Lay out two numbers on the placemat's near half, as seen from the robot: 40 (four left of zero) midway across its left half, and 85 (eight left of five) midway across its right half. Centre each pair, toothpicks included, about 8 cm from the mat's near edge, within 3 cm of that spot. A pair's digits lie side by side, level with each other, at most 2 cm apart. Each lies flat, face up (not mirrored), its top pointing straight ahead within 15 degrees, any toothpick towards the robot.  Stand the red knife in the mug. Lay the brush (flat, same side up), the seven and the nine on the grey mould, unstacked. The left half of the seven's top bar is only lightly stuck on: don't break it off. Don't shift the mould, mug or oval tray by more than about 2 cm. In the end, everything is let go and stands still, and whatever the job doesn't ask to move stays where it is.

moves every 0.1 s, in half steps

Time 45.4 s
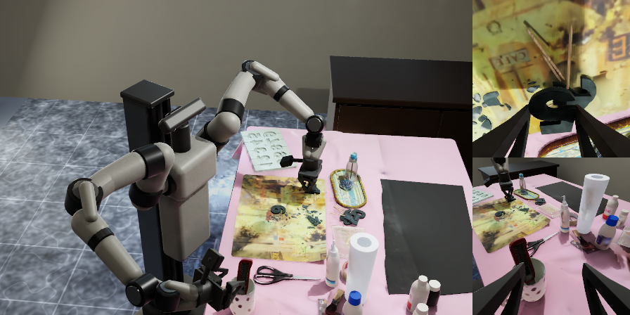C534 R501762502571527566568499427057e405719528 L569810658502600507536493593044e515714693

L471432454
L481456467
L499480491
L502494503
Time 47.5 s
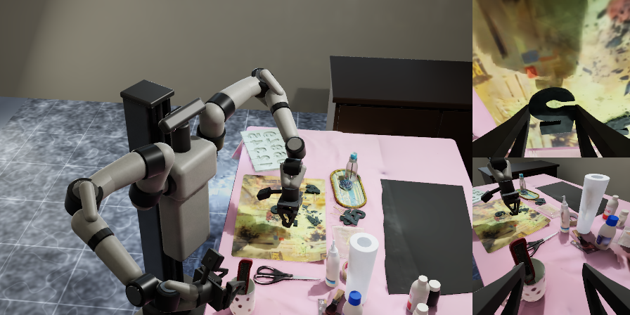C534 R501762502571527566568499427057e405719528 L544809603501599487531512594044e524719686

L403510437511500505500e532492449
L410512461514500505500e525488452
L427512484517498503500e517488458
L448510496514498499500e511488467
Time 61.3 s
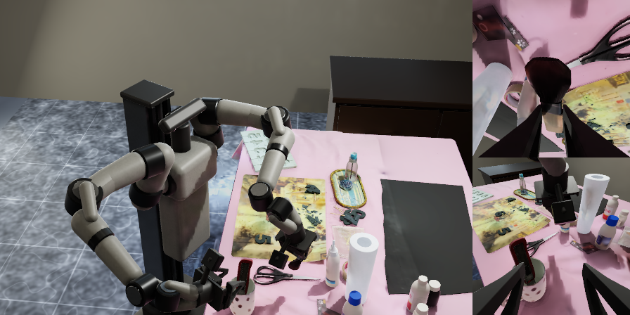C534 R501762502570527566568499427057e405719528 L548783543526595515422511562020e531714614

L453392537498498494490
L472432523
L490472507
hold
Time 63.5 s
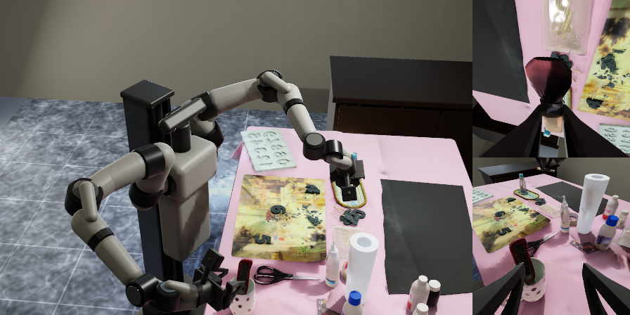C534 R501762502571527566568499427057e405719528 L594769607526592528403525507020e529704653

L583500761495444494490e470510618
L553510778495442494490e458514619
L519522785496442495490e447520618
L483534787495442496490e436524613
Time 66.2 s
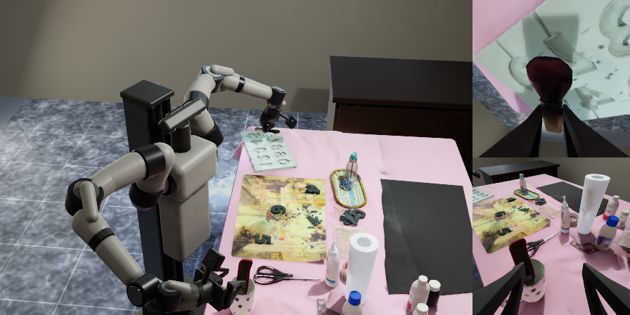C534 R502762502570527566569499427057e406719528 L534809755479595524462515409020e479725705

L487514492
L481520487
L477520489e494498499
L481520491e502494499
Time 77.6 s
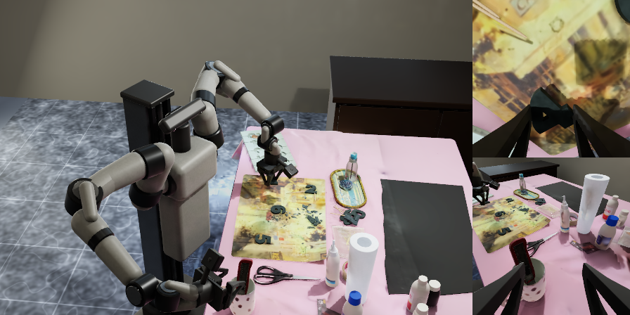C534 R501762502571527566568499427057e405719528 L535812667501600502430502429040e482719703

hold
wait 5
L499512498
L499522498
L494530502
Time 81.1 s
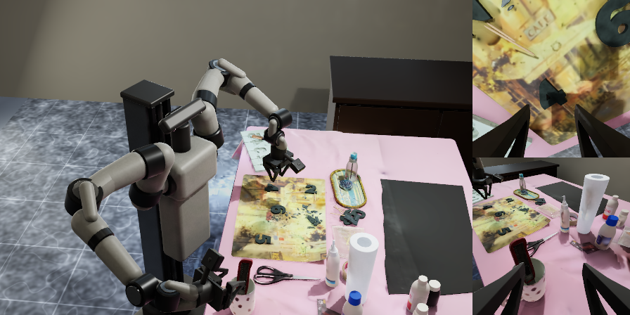C534 R501762502571527566568499427057e405719528 L539804662499600501430501429044e487717702

hold
hold
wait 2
L504500499500500497500e500500500
L517502503501502494500e503500500
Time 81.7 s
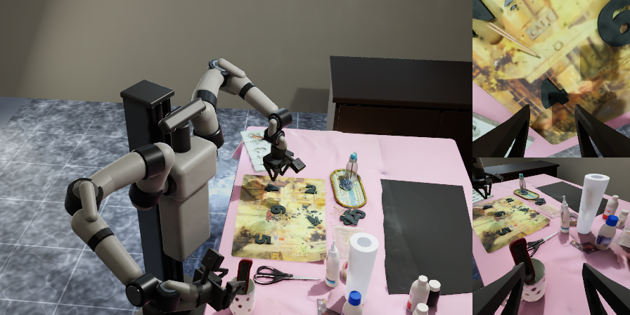C534 R501762502571527566568499427057e405719528 L540804663501600502430502429044e487717702

L534502503502504489500e509500499
L553502498500506483500e515498497
L570500494501510477500e521496495
L584498496503512473500e527496493
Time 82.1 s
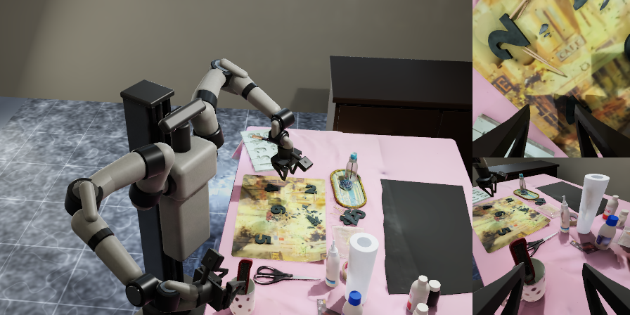C534 R501762502571527566568499427057e405719528 L552803664515599504428514432044e489717702

L597494494502516469500e531496492
L607490487503520466500e535496490
L615484481503524463500e539496486
L621476469506530461500e543494484
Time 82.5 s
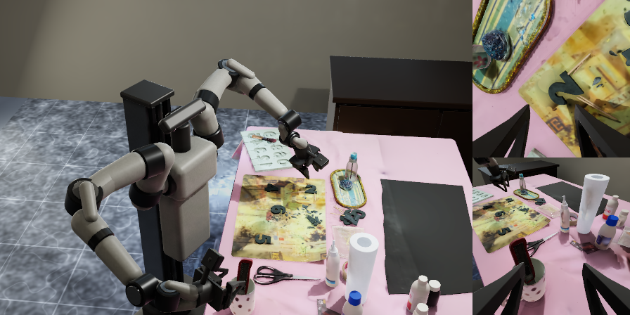C534 R501762502571527566568499427057e405719528 L575800663541591503426536443044e496716700

L621466459505536459500e544494483
L618462444505542459500e546494479
L612458433508546460500e548496478
L600460417510552463500e552496472
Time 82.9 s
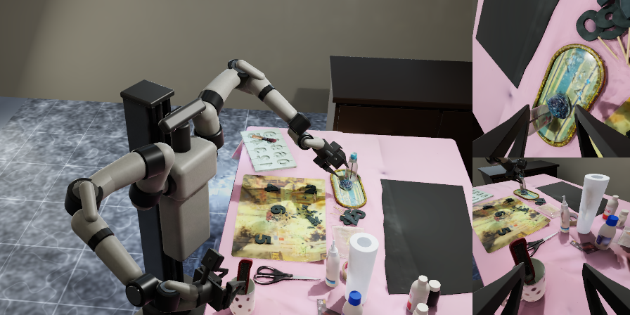C534 R501762502571527566568499427057e405719528 L600790653567574491428562469044e505715696

L588456399511558465500e551496468
L571454384513562466500e549494465
L556450370515568467500e547494463
L534464364520572470500e548496460
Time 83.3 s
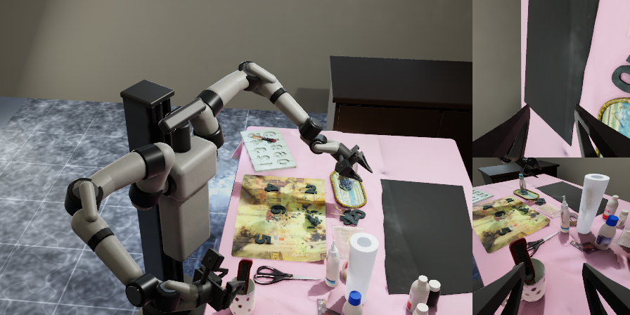C534 R501762502571527566568499427057e405719528 L615781631574558466441580507044e514714689

L511486369524574475500e547496459
L490502374528576480500e545498457
L474516383531574485500e543498457
L461530395536574489500e540498453
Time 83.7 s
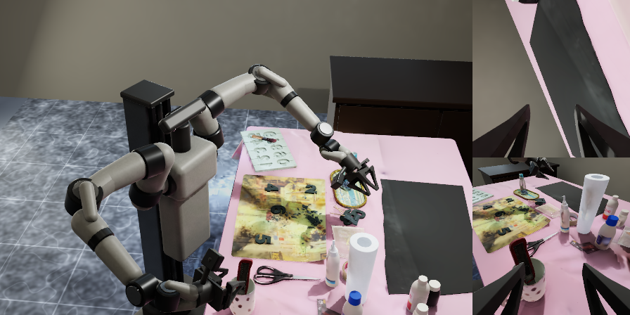C534 R501762502571527566568499427057e405719528 L613780608558557442468581549044e522713681

L451546412541572492500e539500452
L445560434545570494500e536500451
L444568457549566496500e534500451
L446572480552562497500e531502450
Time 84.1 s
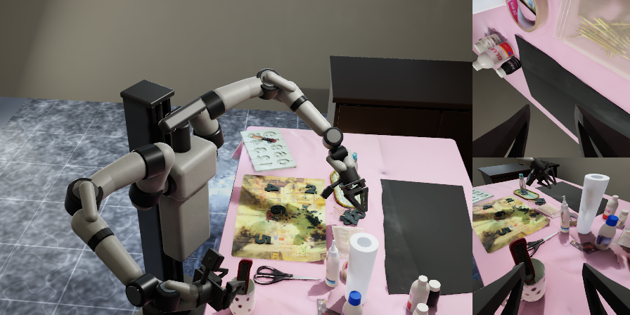C534 R501762502571527566568499427057e405719528 L603791597533574442505560580044e529713672

L452570498553558498500e528502450
L460566517554552500500e525502450
L471560531554546500500e522504452
L478552541554542500500e519504454
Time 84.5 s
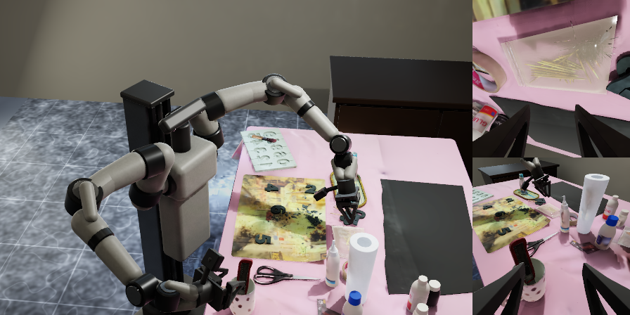C534 R501762502571527566568499427057e405719528 L597803602517592466536527589044e534713663

L490540547552536500500e517504455
L495530551549532499500e515504459
L500520552546528499500e511504465
L504512549543522498500e510504466
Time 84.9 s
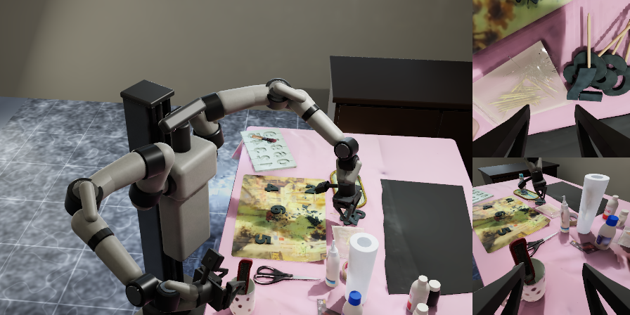C534 R501762502571527566568499427057e405719528 L597807613515599495555496584044e536714656

L506506542539518499500e508504470
L504504536532516499500e507504473
L506500528524512500500e505504479
L501500519518508501500e504504485
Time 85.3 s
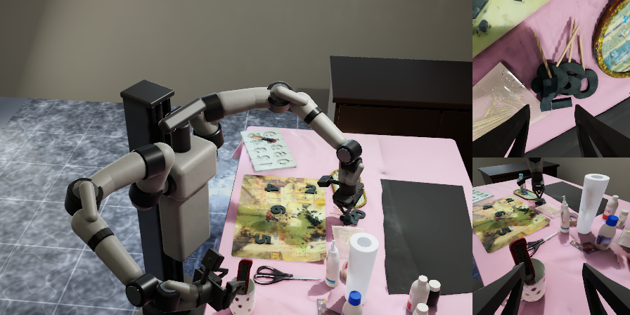C534 R501762502571527566568499427057e405719528 L599807621517598514562479575044e537714651

L501500509510504500500e503504490
Le501502494
L496506498
L494506499
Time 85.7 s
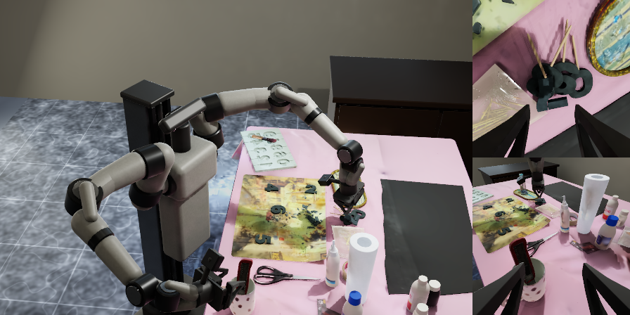C534 R501762502571527566568499427057e405719528 L600806621517597516563476574044e537714650

L496504501
L496506501
L496504498
L496504498
L497504500
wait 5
L498508501501500502487
L497514502502500503487
L497518502501498504494
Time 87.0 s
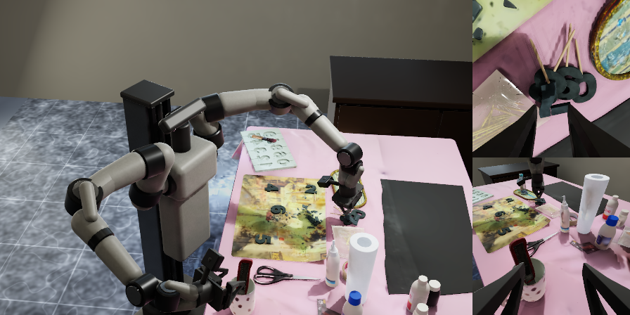C534 R501762502571527566568499427057e405719528 L599809621516597518564476574030e538715650

L500512500
L502510499
L500510497498500501500
L502512499
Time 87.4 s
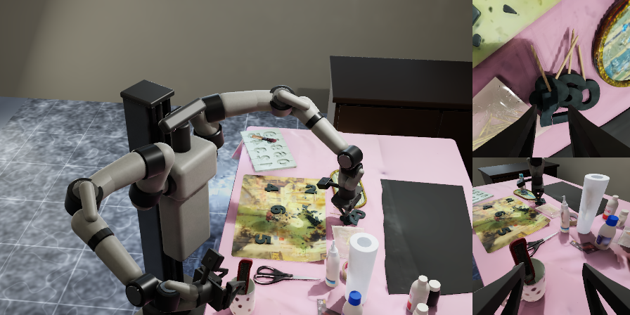C534 R501762502571527566568499427057e405719528 L598811622514597519564477574031e539716649

L502510499500498503500
L502508496
L503508493
L502508496
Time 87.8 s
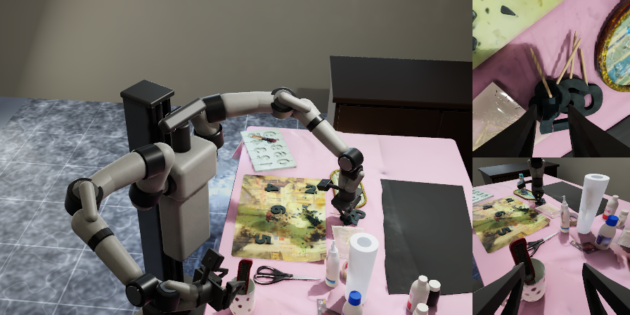C534 R501762502571527566568499427057e405719528 L598813622513597520563477574031e539718648

L503508498
L505508496
L505508496
L505504496
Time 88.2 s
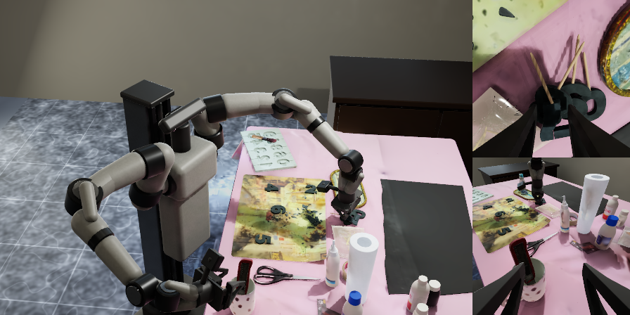C534 R501762502571527566568499427057e405719528 L598815623512597520563477574031e540719648

L505504496
L505506496
L505508496
L505508496
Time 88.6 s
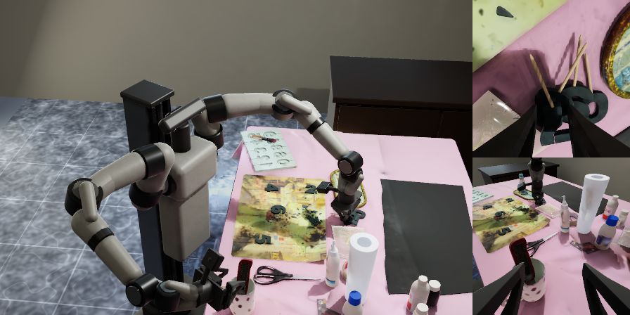C534 R501762502571527566568499427057e405719528 L598817623512597520563477574031e540719648

L506504495
L505500496
L504500495
L504500495
L504500495
L504500495
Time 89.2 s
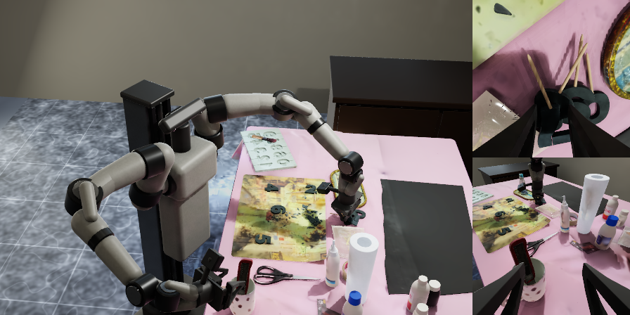C534 R501762502571527566568499427057e405719528 L598817623512597519563477574031e540720648

L502500496
hold
hold
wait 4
L502500496
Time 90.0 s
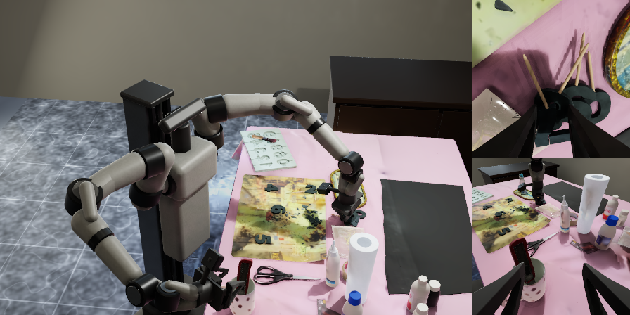C534 R501762502571527566568499427057e405719528 L599817622513597518563478574031e540720648

L503500490
L503502488
L502502489
L501502494
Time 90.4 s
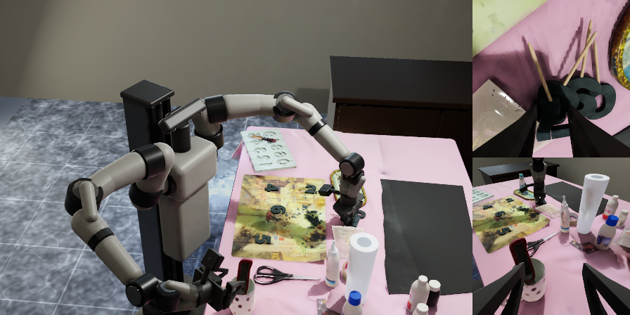C534 R501762502571527566568499427057e405719528 L600817620513597518563478574031e541720646

hold
hold
hold
L501500502502500499479
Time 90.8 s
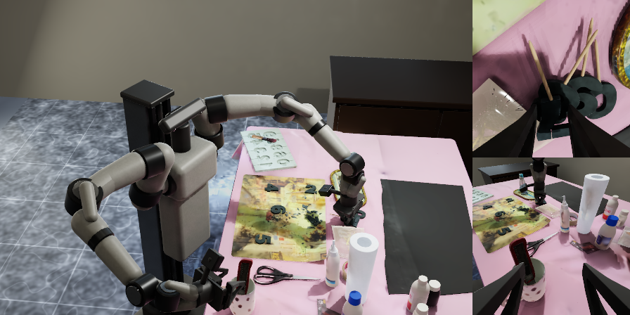C534 R501762502571527566568499427057e405719528 L600817620513597518563478574026e541720646

L500500500500500500479
L500500500500500500490
L500500500500500500493
L498500501500500500493
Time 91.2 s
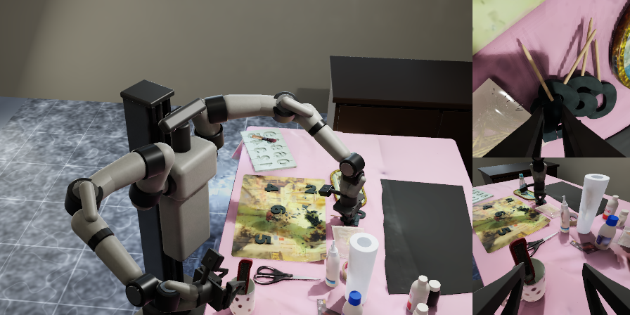C534 R501762502571527566568499427057e405719528 L600817620513597518563478574017e541720646

L498500501500500500493
L500490500
L501480502
L496462505
L497446510
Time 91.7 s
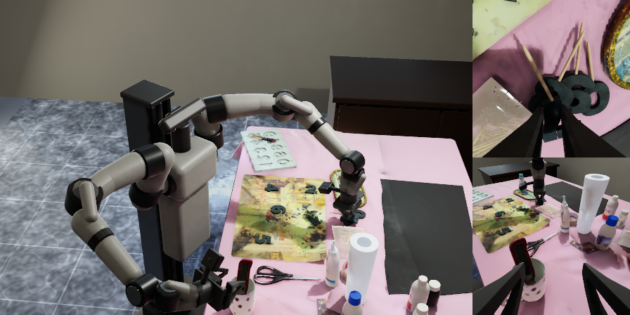C534 R501762502571527566568499427057e405719528 L599813621513597519563477574017e540718648

L487436529
L476436545
L484458536
L497480512
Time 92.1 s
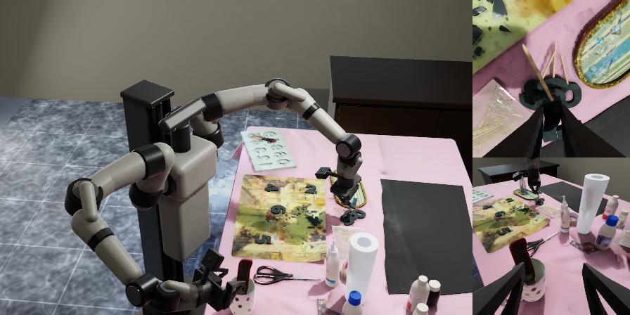C534 R501762502570527566568499427057e405719528 L597803627514597518562477575017e535712654

L496498498
L494502499
L494502499
L494502499
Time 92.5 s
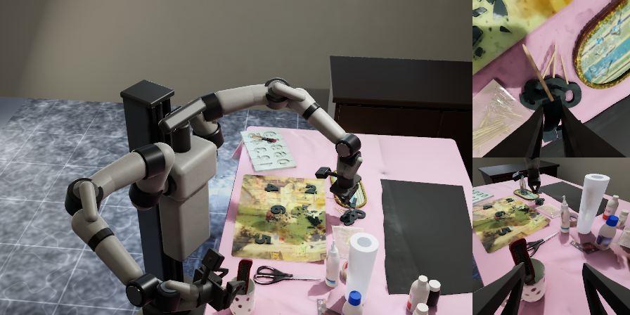C534 R501762502570527566568499427057e406719528 L597804627513597518562478575017e535712654

L496502501
hold
hold
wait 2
L502498506500498500490e500500503
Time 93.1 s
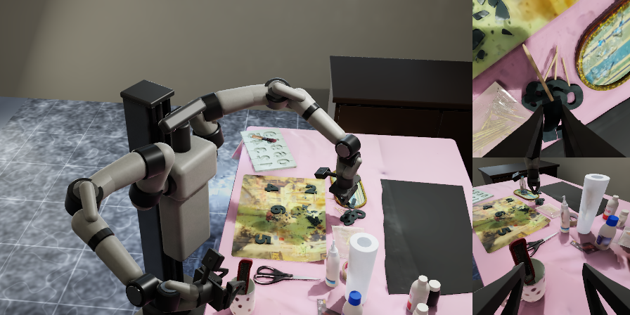C534 R501762502570527566568499427057e406719528 L596804627513598518563478575017e535712654

L503498525500494500490e498500514
L504498556498486501504e493500532
L503498586496480501500e486500552
L498498613496476501500e479502567
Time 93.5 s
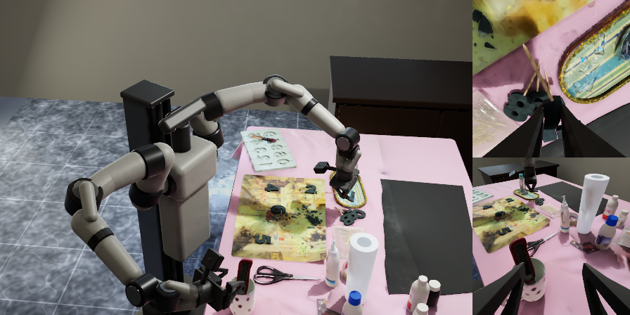C534 R501762502571527566568499427057e405719528 L597803638511598517556480580017e533712661

L490502633496470501500e472504577
L482502649494466502500e462506584
L468504660492462503490e453508589
L451508667492460503504e442510590
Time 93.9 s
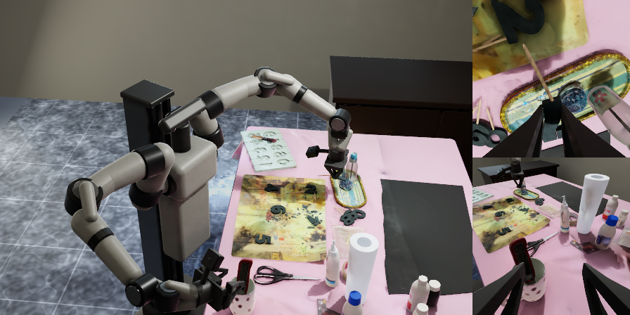C534 R501762502571527566568499427057e405719528 L592803667507599514536484592017e525713677

L435512666492458503500e430510588
L422512661490458503500e421512582
L407514654490458503490e414512575
L397514644491458501490e407514565
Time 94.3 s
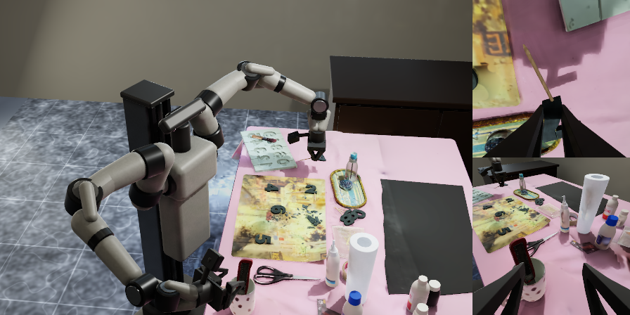C534 R501762502571527566568499427057e405719528 L577805698502600509509491599017e509715693

L391516629491458501504e406514554
L386518618491460501500e407514543
L387518602493464500500e410514533
L404508579493468498500e416512524
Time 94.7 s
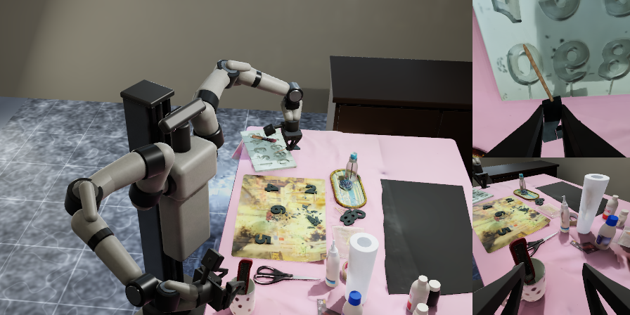C534 R501762502571527566568499427057e405719528 L555809720500600503483497598017e491718701

L413508561494474499500e427510516
L423510546496478501500e443508510
L439510532496484501500e456506505
L464506519497490500500e474504502
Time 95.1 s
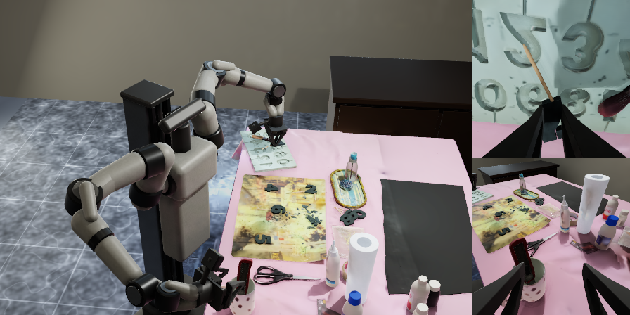C534 R501762502571527566568499427057e405719528 L541810728501600500469501595017e481719703

L484502509e488502501
L495500504
hold
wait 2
L501506504
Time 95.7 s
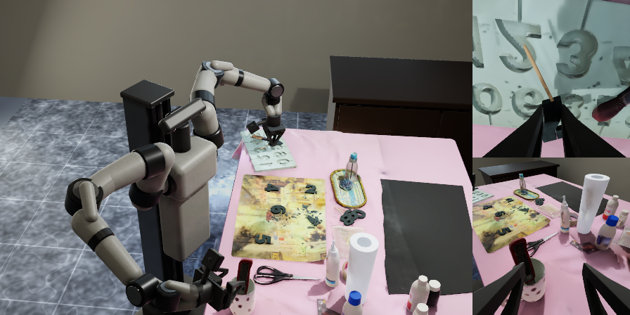C534 R501762502570527566568499427057e406719528 L540811729500600499469501595017e480719703

L504510505
L507510507
L509506509
L505506506
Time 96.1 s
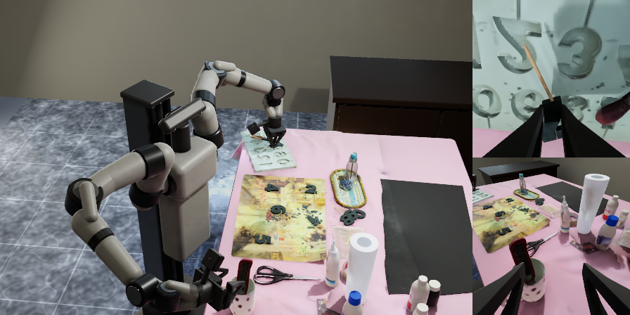C534 R501762502570527566568499427057e406719528 L541812729500600499469501595017e482719703

L505508506
L506510508
L506508508
L505506506
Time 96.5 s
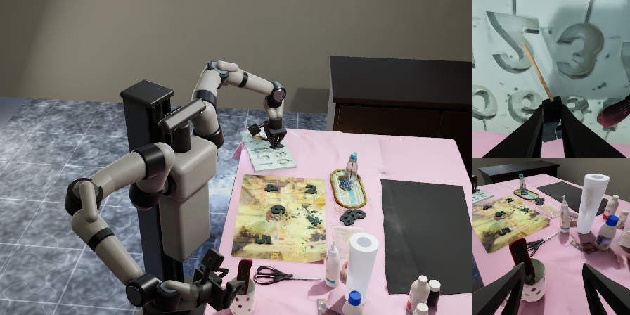C534 R501762502570527566568499427057e406719528 L542814729500600499469501595017e484719703

L502506506
L502508506
L503510508
L505508506
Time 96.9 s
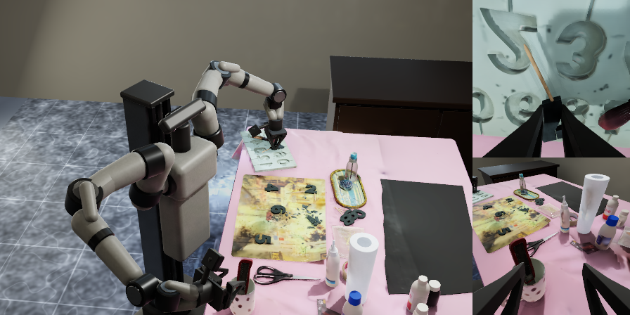C534 R501762502570527566568499427057e406719528 L542815729500600499469501595017e485719702

L504508505
L501510504
L499510506
L500506507
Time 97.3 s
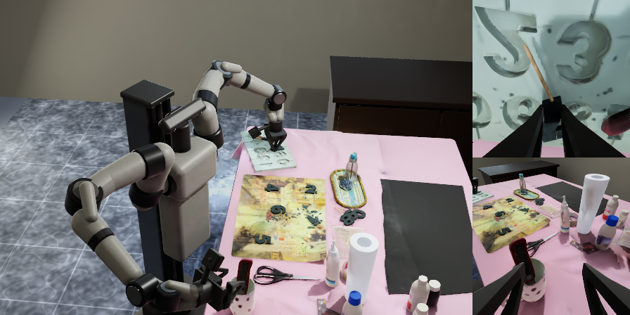C534 R501762502570527566568499427057e406719528 L542817729500600499469501595017e487719702

L502502506
L501500504
L501500504
L501500504
L499500506
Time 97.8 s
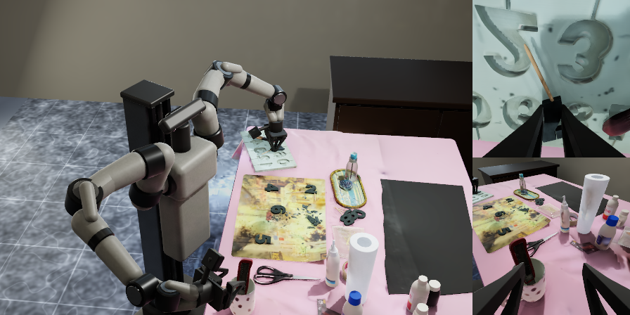C534 R501762502570527566568499427057e406719528 L542817729500600499469501595017e487719702

L499500506
L501500504
hold
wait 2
L501500502501500502514
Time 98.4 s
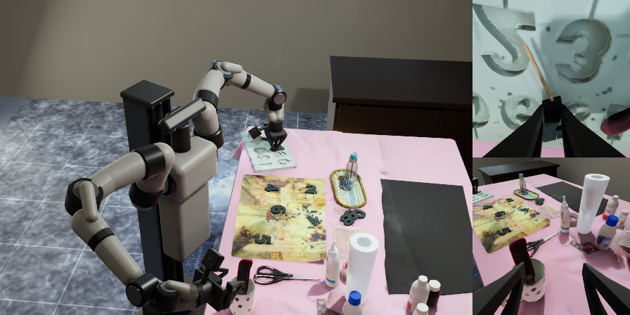C534 R501762502570527566568499427057e406719528 L542817730500600499469501595019e487719702

L501500502501500502510
L500502500500500500505
hold
hold
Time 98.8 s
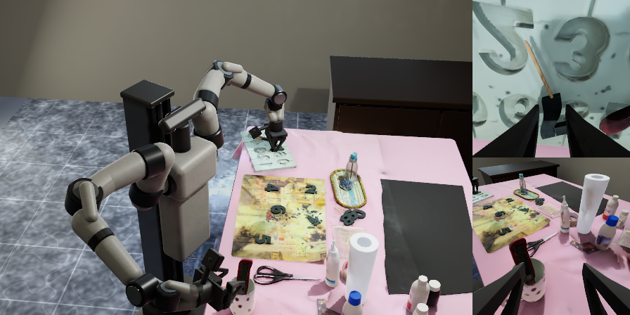C534 R501762502570527566568499427057e406719528 L543817730500600500469500595026e487719702

hold
L499490498
L499478498
L502462496500500500524
L506454491500500500524
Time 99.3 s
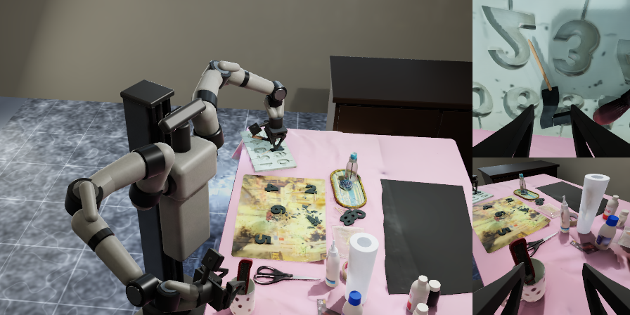C534 R501762502570527566568499427057e406719528 L542812730499600500468500595042e485718703

L516438474499500498513
L521430458
L515456467
L500490490
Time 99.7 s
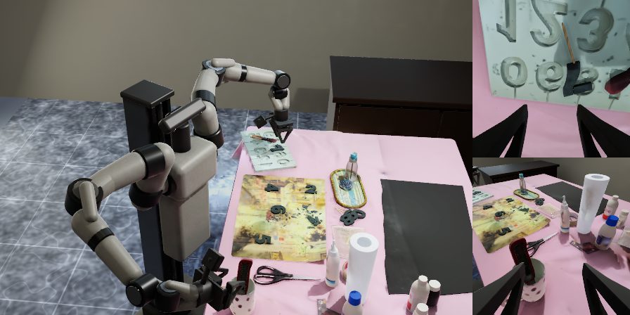C534 R501762502571527566568499427057e405719528 L547801724501600499468502595049e481718703

L488504504
L494502502
L496500501
L496500501
